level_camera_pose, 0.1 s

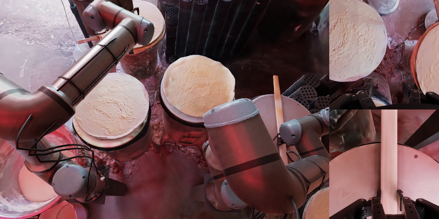R 558 933 223, -1 100 -4, -99 -1 15, 32. L -145 753 627, 0 100 0, -9 0 100, 62. Camera 1775, 1 92 39, 100 -1 0
R639733306499600496401499515032 L464688407500600500491500600062

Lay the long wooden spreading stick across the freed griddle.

R639722306499600496401500514056
